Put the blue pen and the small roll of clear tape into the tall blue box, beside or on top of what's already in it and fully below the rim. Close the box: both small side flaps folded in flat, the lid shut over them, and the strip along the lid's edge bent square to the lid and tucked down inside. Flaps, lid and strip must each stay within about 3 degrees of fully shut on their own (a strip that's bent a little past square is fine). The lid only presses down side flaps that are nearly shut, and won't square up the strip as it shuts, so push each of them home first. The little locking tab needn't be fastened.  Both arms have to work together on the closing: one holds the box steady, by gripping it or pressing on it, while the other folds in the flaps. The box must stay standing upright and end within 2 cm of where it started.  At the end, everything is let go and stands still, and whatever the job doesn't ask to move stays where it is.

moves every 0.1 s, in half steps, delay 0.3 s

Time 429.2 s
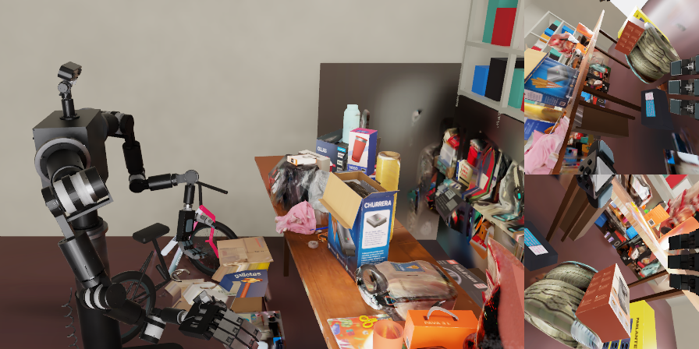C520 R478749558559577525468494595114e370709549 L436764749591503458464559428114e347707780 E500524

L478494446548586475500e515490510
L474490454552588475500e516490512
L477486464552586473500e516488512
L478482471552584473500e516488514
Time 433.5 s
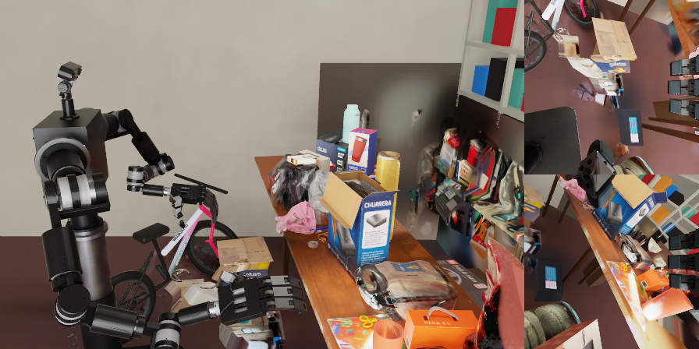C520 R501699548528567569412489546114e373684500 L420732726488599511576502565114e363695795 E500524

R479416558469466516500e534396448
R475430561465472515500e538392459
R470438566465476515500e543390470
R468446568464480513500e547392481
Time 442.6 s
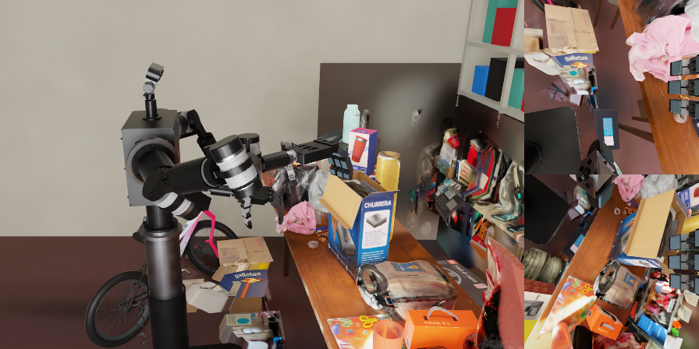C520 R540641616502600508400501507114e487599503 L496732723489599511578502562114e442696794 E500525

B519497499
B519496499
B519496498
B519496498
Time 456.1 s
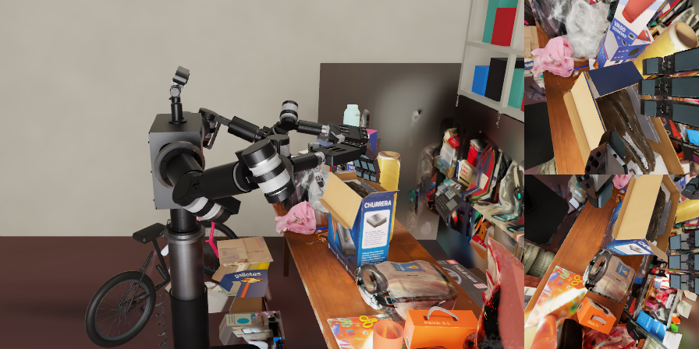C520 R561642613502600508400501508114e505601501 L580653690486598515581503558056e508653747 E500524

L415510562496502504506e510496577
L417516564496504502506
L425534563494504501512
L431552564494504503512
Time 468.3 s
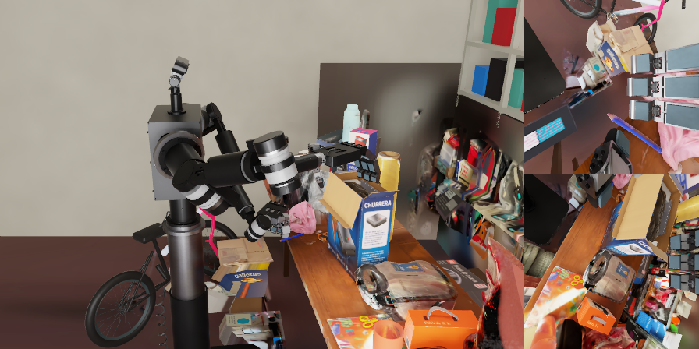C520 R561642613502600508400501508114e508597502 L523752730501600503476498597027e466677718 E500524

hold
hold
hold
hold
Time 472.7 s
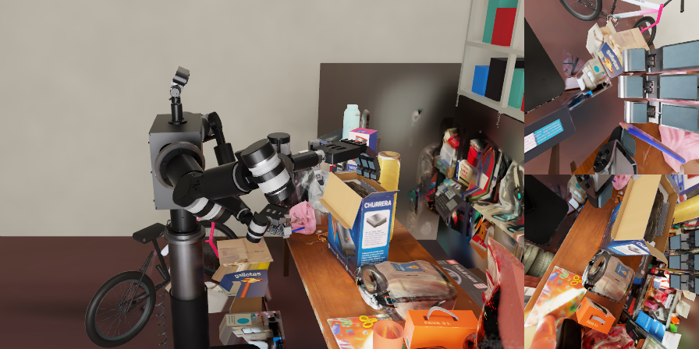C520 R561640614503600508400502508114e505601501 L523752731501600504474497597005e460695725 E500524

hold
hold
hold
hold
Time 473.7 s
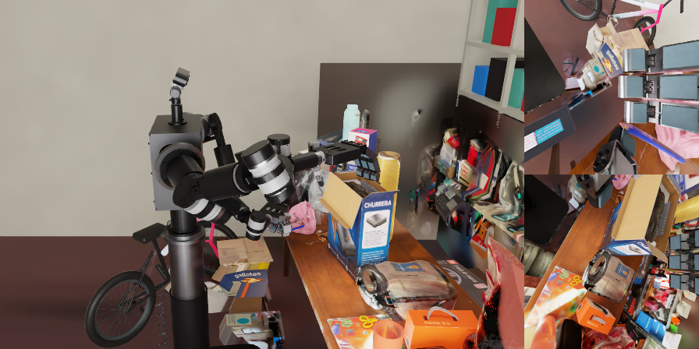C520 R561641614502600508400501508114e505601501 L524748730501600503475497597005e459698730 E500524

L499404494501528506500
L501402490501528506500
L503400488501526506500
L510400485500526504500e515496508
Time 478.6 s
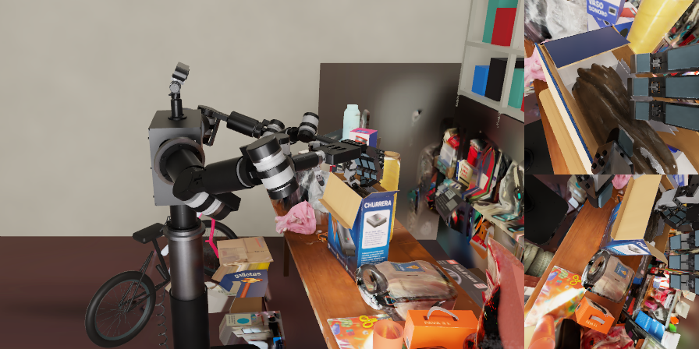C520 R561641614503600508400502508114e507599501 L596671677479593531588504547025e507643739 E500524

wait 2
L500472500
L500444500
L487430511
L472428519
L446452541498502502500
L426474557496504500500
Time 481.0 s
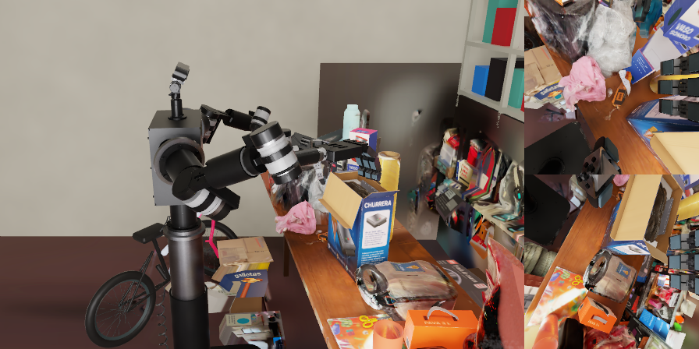C520 R565642622498600501401498513102e511589517 L546681730484596524594507534105e492653813 E500524

R523514607478510516496 L515606514498504500500
R521510607481508512494 L519606508498504500500
R509512609487506509500 L520604500498504500500
R503512609493504507500 L521600496498504500500e493530487
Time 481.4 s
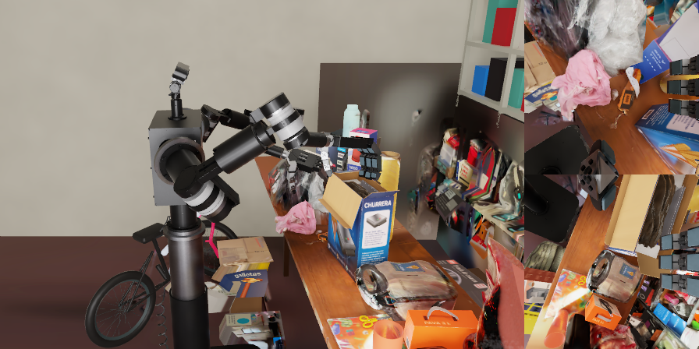C520 R572644644486598484403490522089e518581548 L548702735486597522595507531114e481655823 E500524

R495512606 L518566478e511526475
R490510610 L516536461
R491508604 L512512461
R489508603 L507504471
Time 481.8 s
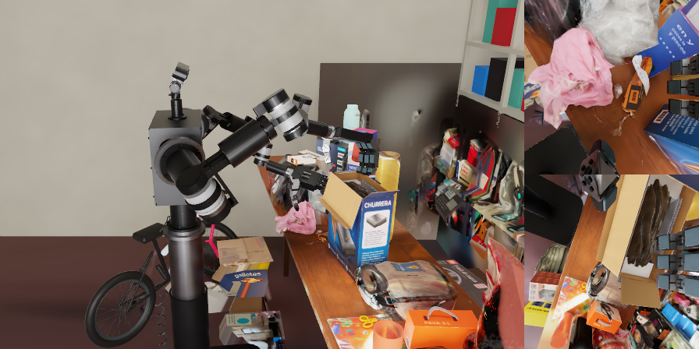C520 R574646667481596478404487526092e518585575 L552722735485597521595508530114e478662821 E500524

R489508587 L506500479
R491508571 L504500480
R494504538e488528537 L501500488
R495502512e501516510 L501498494
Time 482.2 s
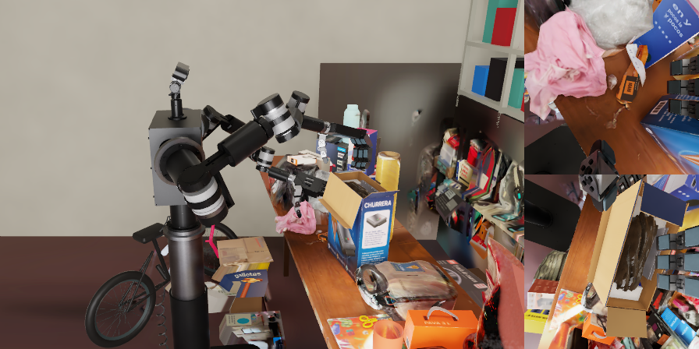C520 R573648687480595477404486526092e514592593 L554724727486597521595507529114e481666816 E500524

hold
hold
hold
hold
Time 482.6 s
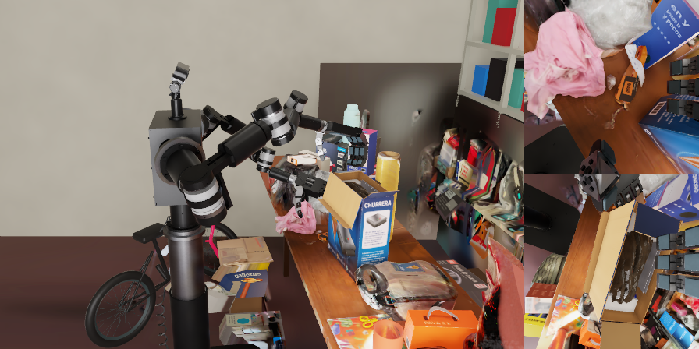C520 R572648692481595478404486525092e512596600 L554723727486597521595507530114e482667815 E500524

R497520514
R493542529
R491546527
R494540517
R497534506e507534509
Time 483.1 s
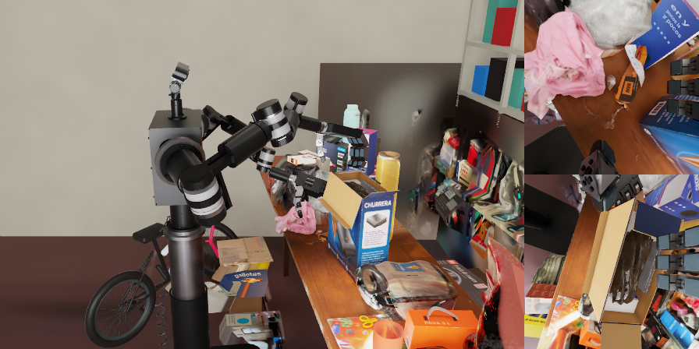C520 R571653695480595477404486526092e511598602 L554723727486597521595507530114e482667815 E500524

R498530500e512532501
R500512498
R502496496
R503462488
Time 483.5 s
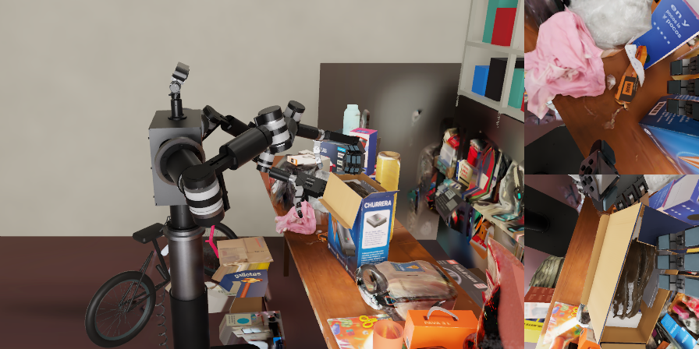C520 R570660698481595477404487525092e511603605 L554723727486597521595507530114e482667815 E500524

R504436478
R514444443e534476441
R520464410e554480409
R530474391
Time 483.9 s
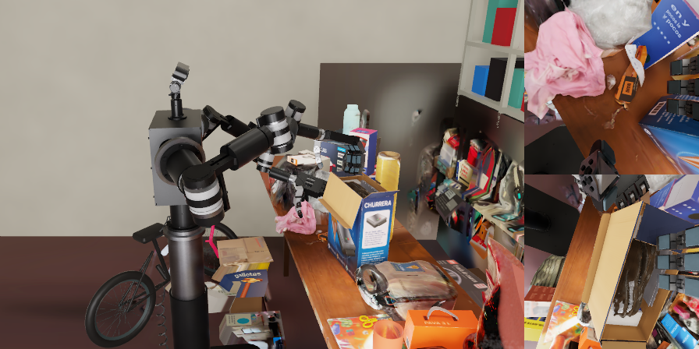C520 R571654695481595477404487525092e514602600 L554723727486597521595507530114e482667815 E500524

R526478392
R523480394
R526480390
R526480390
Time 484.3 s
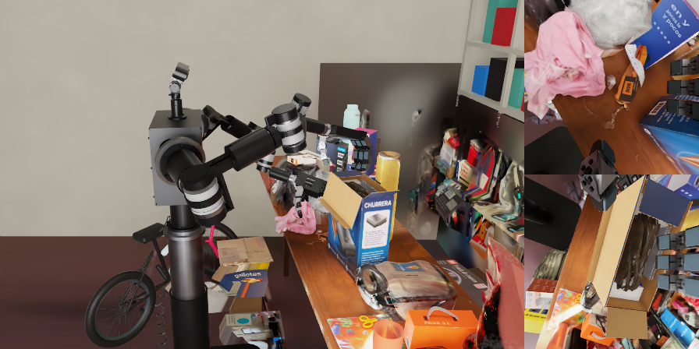C520 R575648676481595477404487525092e522597582 L554723727486597521595507530114e482667815 E500524

R525480394
R526482392
R526484390
R524492390
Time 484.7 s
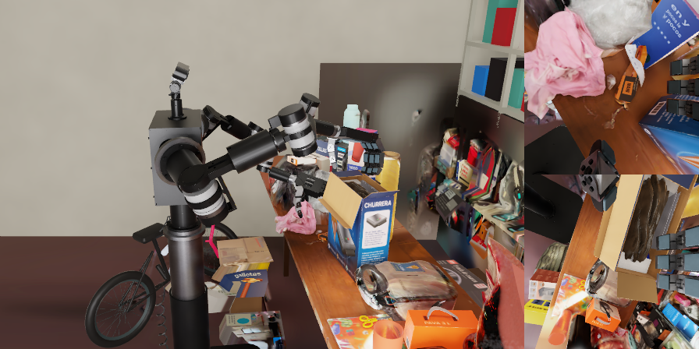C520 R580644653481595477404486525092e526593560 L554723727486597521595507530114e482667815 E500524

R526500390
R525512396
R523520402
R512544443
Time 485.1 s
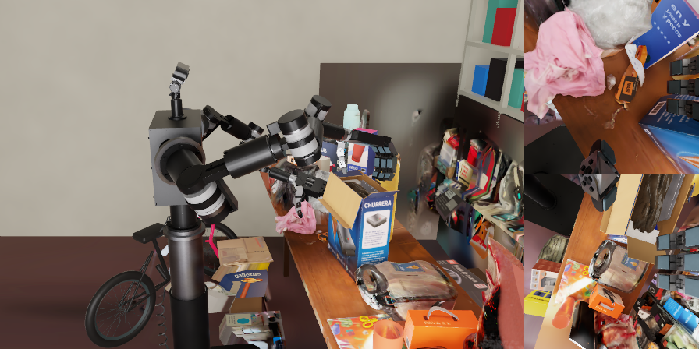C520 R585642631481595477404487525092e525594539 L554723727486597521595507530114e482667815 E500524

R507566477
R497564506
R496550518
R493514531
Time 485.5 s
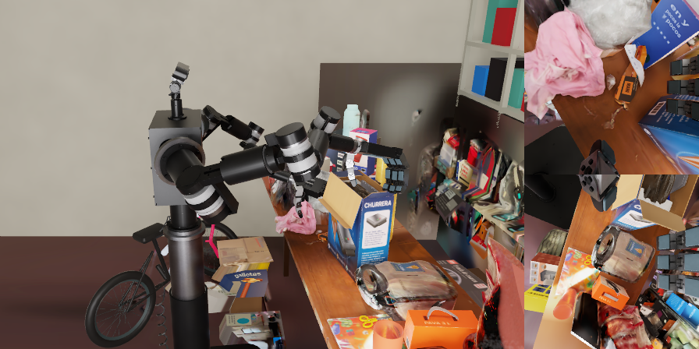C520 R588651618481596478404487526092e524598527 L555723727486597521595507530114e482667815 E500524

R490482535
R490468537
R490466537
R489476543
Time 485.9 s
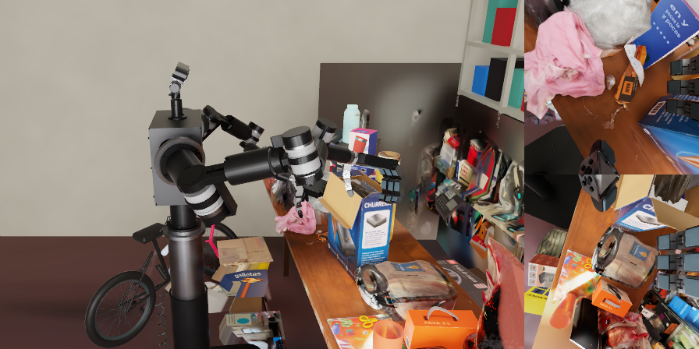C520 R587655623481595477404487526092e526600531 L554723727486597521595507530114e482667815 E500524

R489484547
R487494547
R487502547
R489514543
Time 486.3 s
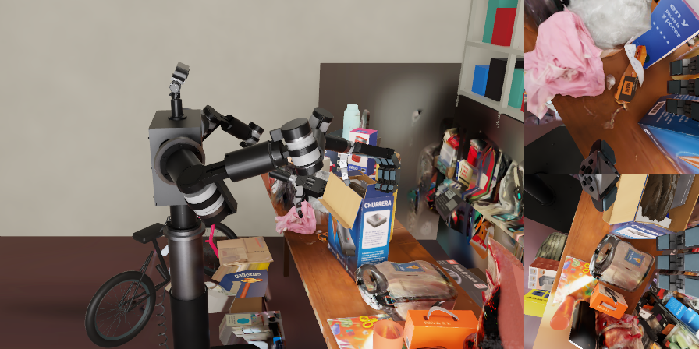C520 R585650632481596477404487525092e527597539 L554723727486597521595507530114e482667815 E500524

R490522541
R490528533
R493530525
R496530516
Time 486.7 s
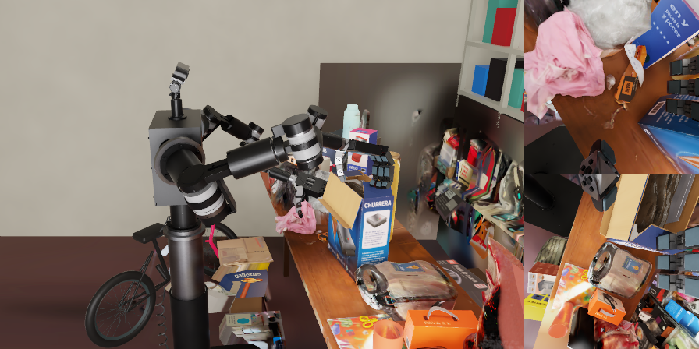C520 R582652642481595477404487525092e528597548 L554723727486597521595507530114e482667815 E500524

R497530510
R499528506
R500526504
R500516500
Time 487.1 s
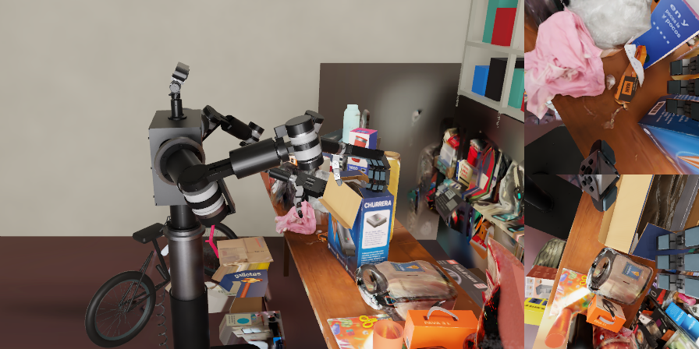C520 R581658646481596478404486526092e529600553 L554723727486597521595507530114e482667815 E500524

hold
hold
hold
R498474500
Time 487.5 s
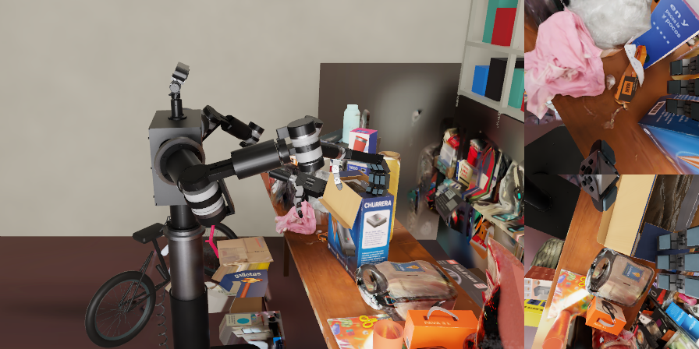C520 R582661646481596478404487526092e530601554 L554723727486597521595507530114e482667815 E500524

R496446502
R461446510500500502486
R426458516502502504486
R403476520503500506487
R397488521503500506484
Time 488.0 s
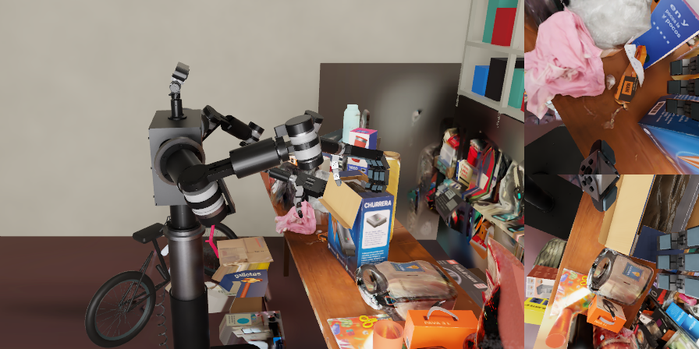C520 R579654646480595477405486526076e528598555 L554723727486597521595507530114e482667815 E500524

R393494523501500506487
R395494521501500506483
R393498521503500508488
R395504521503502508484
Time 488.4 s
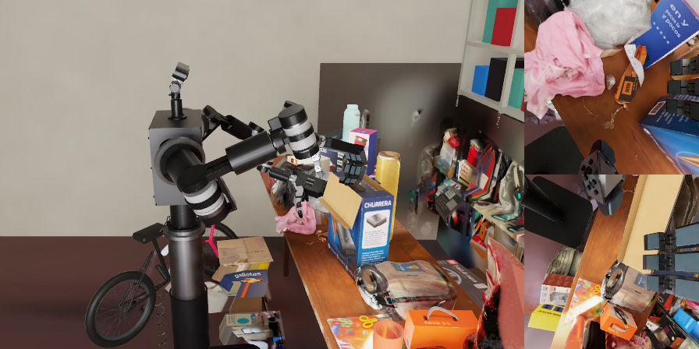C520 R557651652475595480405480526043e525591560 L554723727486597521595507530114e482667815 E500524

R401528520501502506490
R408552518501500506487
R436578511503500508496
R461596506503500508495
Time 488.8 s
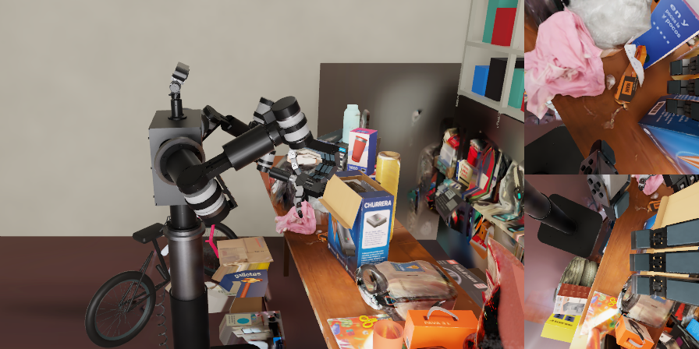C520 R534653657469594483407474526016e523589569 L554723727486597521595507530114e482667815 E500524

R482604502
R494610499500498504500
R498608498501500506500
R498608498501500506500
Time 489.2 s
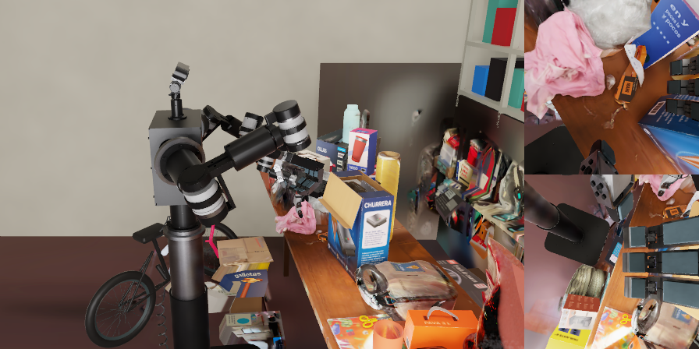C520 R524672659463592486409468526013e524597578 L554723727486597521595507530114e482667815 E500524

R500608498502500504500
R500612498502500504500
R498610498501500506500
R498608498
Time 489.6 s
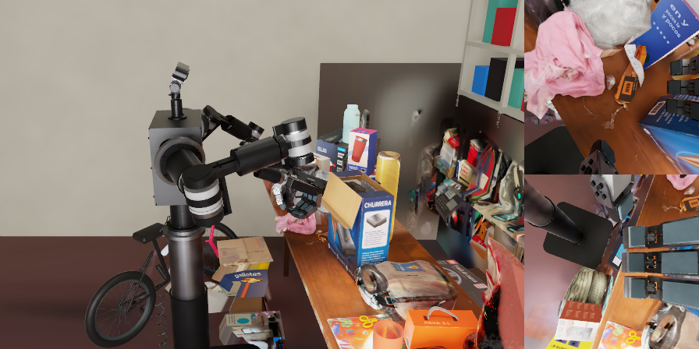C520 R524696659460591487410464526013e527611583 L554723726486597521595507530114e482667815 E500524

R506606501502500504500
R514602503501500506500
R537578508
R559556510502500502500
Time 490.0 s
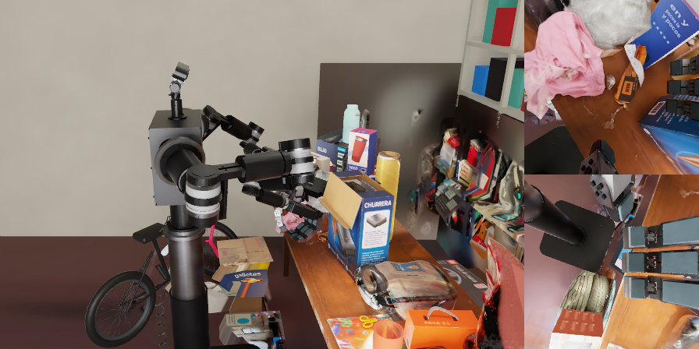C520 R525719659457589488412460525013e528627584 L554723726486597521595507530114e482667815 E500524

R571526516
R573508516
R569498517
R571496516
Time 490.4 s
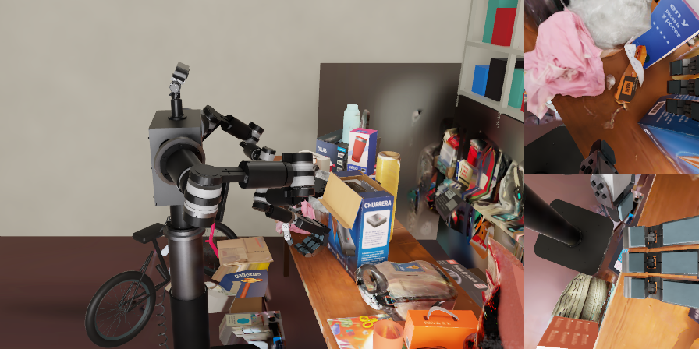C520 R535732661454588489413458525013e529635583 L554723726486597521595507530114e482667815 E500524

R553482512
R529470507
R504460500
R485454494
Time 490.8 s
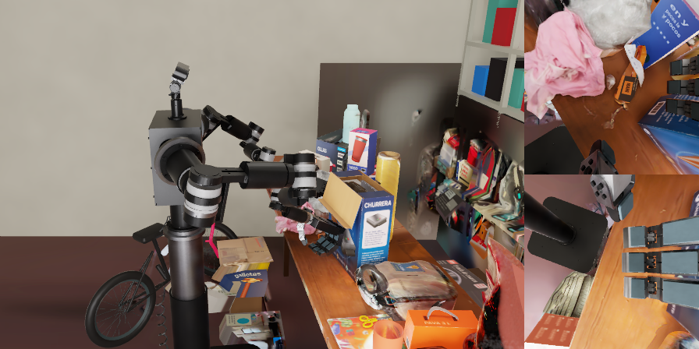C520 R550731664455588489413458525013e530633580 L554723726486597521595507530114e482667815 E500524

R488470495503500488500
R494484497505500476500
R502496500506500466500
R506500503508500463500
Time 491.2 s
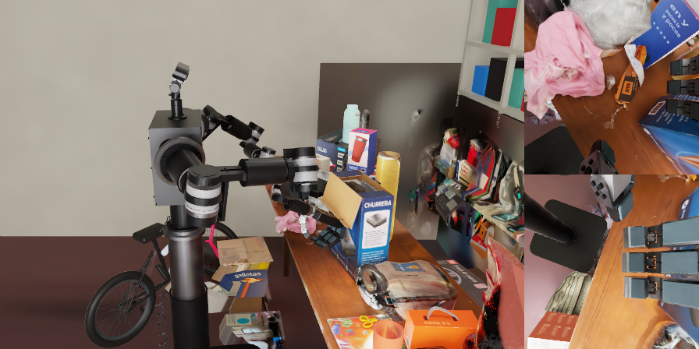C520 R548723664457590490412460524013e530630580 L554723726486597521595507530114e482667815 E500524

R506492505508498465500
R508482505508498463500
R501466506507500469500
R497454506506500477500
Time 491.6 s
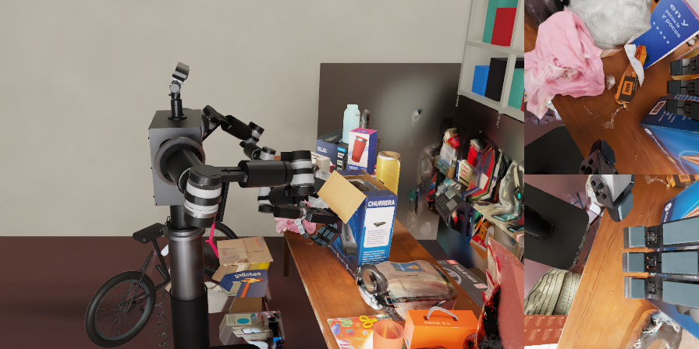C520 R549723664480598494404482523013e528635585 L554723726486597521595507530114e482667815 E500524

R498450502503500486500
R498448500503500492500
R500446496
R501448492
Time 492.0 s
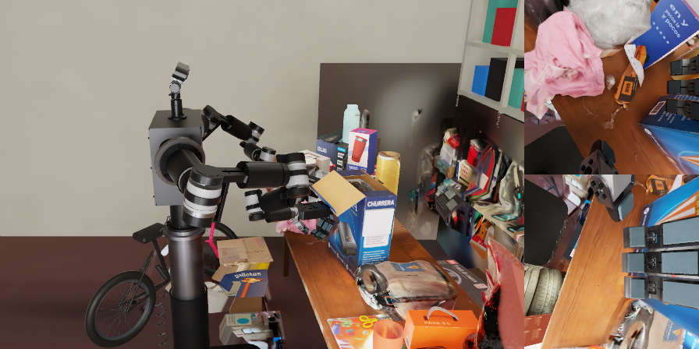C520 R549715664498600499403498523013e526636589 L555723726486597521595507530114e482667815 E500524

R503444492
R505440494e510464477
R506436499e508462477
R508436501
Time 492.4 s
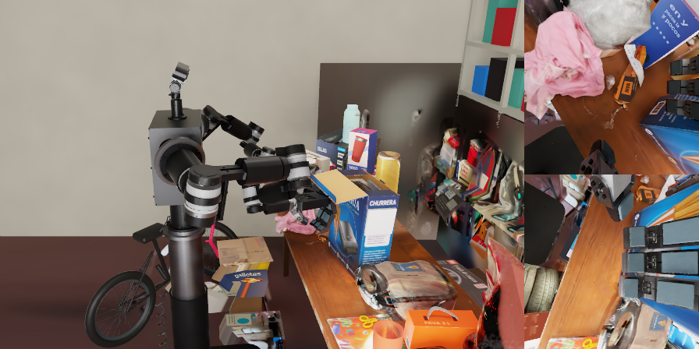C520 R548704664499600500402500522013e527628588 L555723726486597521595507530114e482667815 E500524

R508442501
R508444503
R514440503500500502500
R520432504
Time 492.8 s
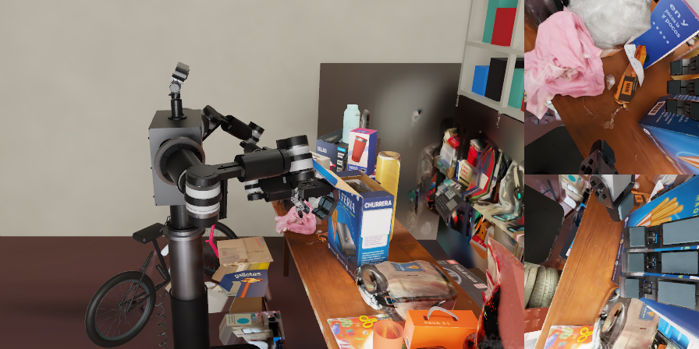C520 R550691664500600500403500523013e528620584 L555723726486597521595507530114e482667815 E500524

R520440504500500504500
R520448504
R526446505497500508500
R531436507497500512500
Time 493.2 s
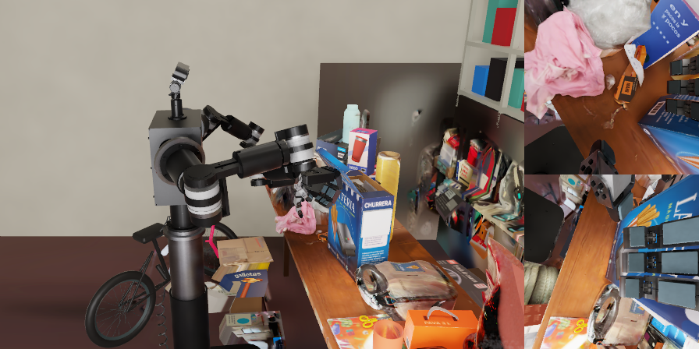C520 R552678665498600499403498522013e528610579 L555723726486597521595507530114e482667815 E500524

R531438509499500514500
R531442507499500514500
R518468504499500508500
R506488501
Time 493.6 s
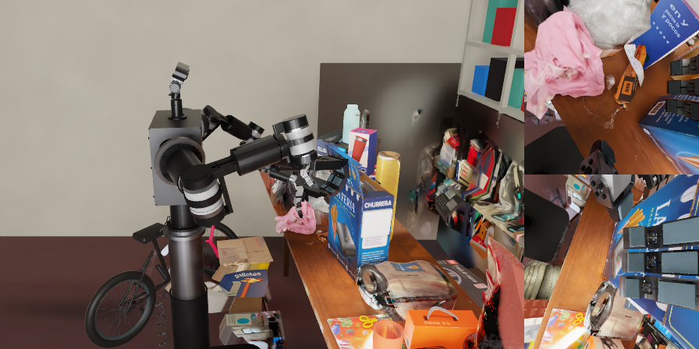C520 R558666666490599497403491522013e528602573 L555723726486597521595507530114e482667815 E500524

hold
hold
hold
R521484506497502510500
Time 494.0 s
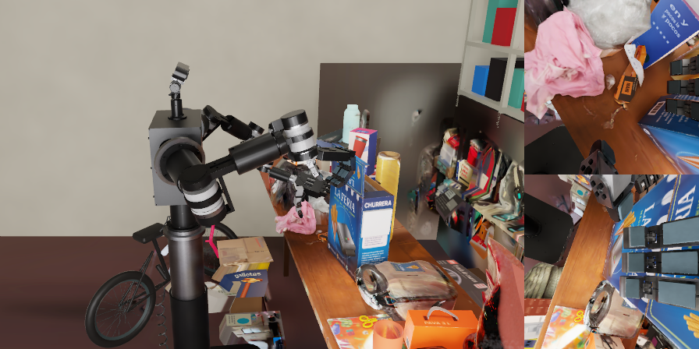C520 R561661667487599497403488522013e527599570 L555723726486597521595507530114e482667815 E500524

R543468511496502518500
R559464514498502522500
R563472517498500522500
R557484516498500520500
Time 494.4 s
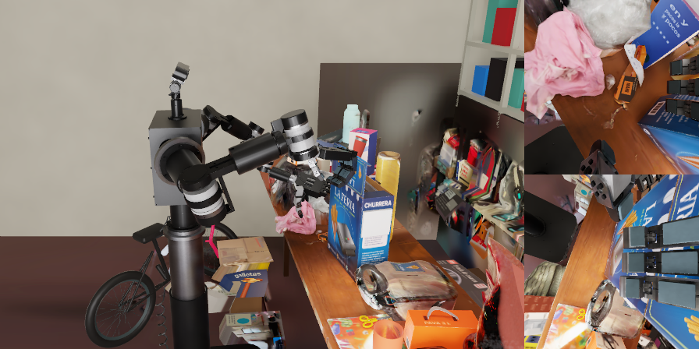C520 R565659667481598494404482523013e527599570 L555723726486597521595507530114e482667815 E500524

R553494516498500518500
R553504516498500520500
R555510516498500520500
R548520517498500518500
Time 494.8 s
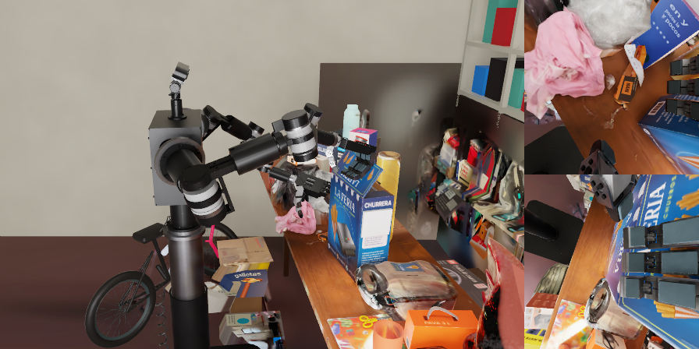C520 R579655670467594491408470524013e527600571 L555723726486597521595507530114e482667815 E500524

R543524517498502518500
R535528514499502514500
R529530513501500510500
R519526510
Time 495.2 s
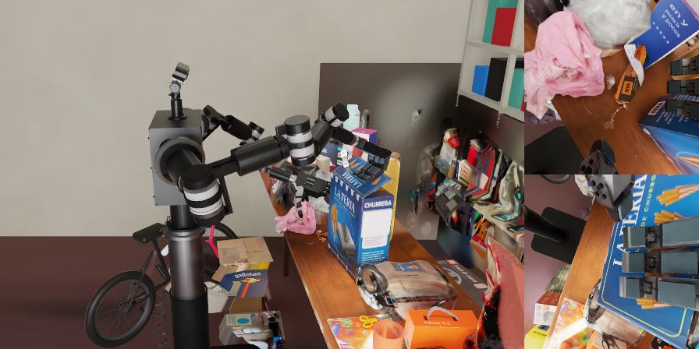C520 R591658672455589489412459526013e527606580 L555723726486597521595507530114e482667815 E500524

R513522507
R512520505
R512520503
R506512501
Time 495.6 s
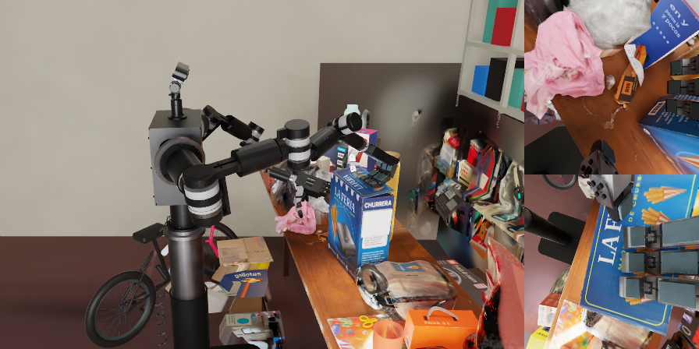C520 R595664674451587489414455526013e525610587 L555723726486597521595507530114e482667815 E500524

hold
hold
hold
R500476502 L497500512
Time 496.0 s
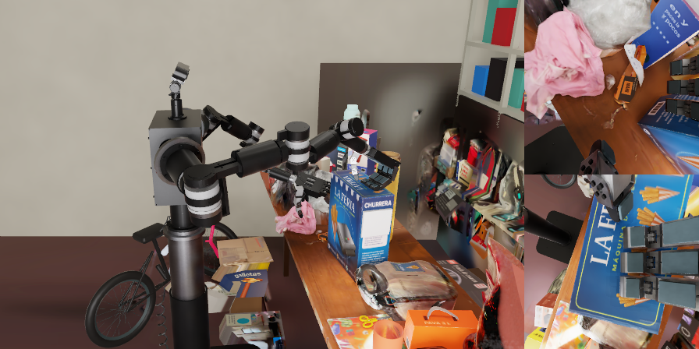C520 R597666674451587489414455525013e524612590 L555723726486597521595507530114e482667815 E500524

R500452502 L494502523
R494438497 L493502529
R488432495 L493502531
R462444474 L485500533
R436458457 L476502534
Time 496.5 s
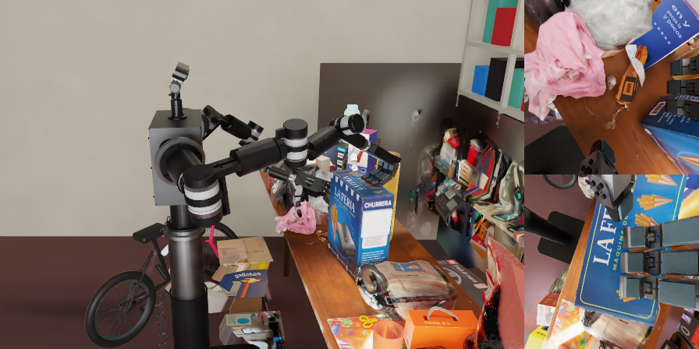C520 R596659674451586489414455526013e524608588 L553723729486597520595507529114e480665818 E500524

R428478436 L460502522
R425484434 L447500510
R419488433 L441500502
R419486433 L444500498
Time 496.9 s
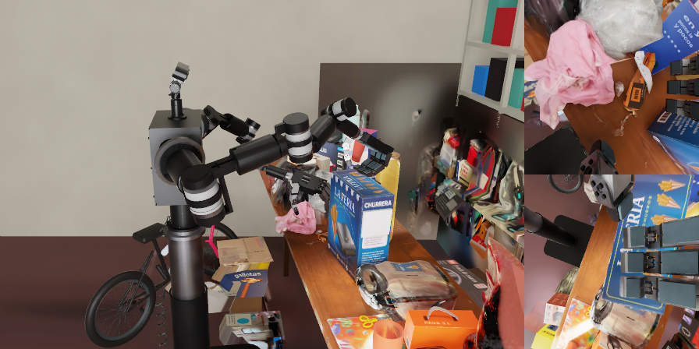C520 R584649668451586490414454525013e526601576 L548723736486597521595507529114e476663823 E500524

R431486445 L454502497e498494504
R441488452 L462502496e502492502
R469494473 L484498500
R493498491 L496498500
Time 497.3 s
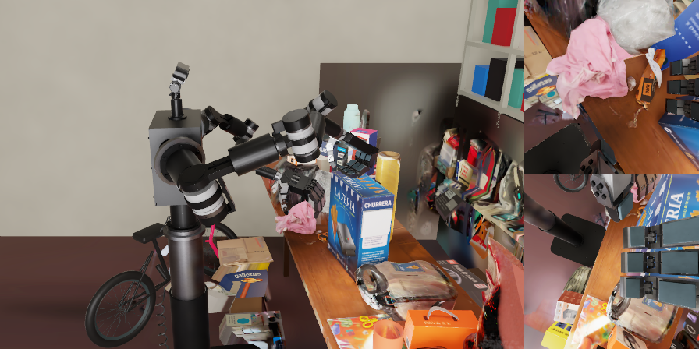C520 R566647656451586489414455525013e527595559 L536724735486597520595508529114e474663825 E500524

hold
hold
hold
R494492497500500500525
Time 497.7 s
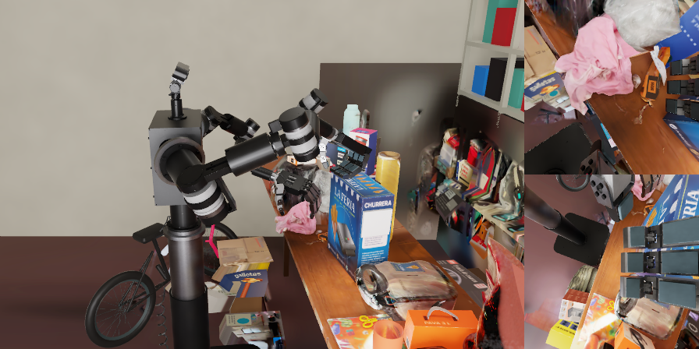C520 R562646652451587489414455525013e526593554 L534724735486597521595507529114e474662825 E500524

R486482499500500500525
R482478500500500500533
R482480500500500500524
R482480498500500500532
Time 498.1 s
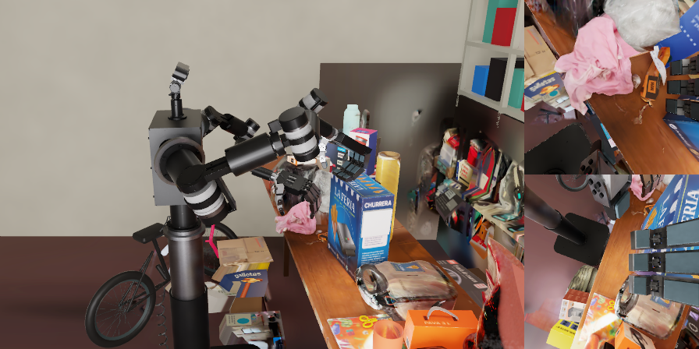C520 R562645651451587489414455526039e526592554 L534724735486597521595507529114e474662825 E500524

R482478498500500500524
R482478500500500500534
R482480500500500500525
R490488499500500500508
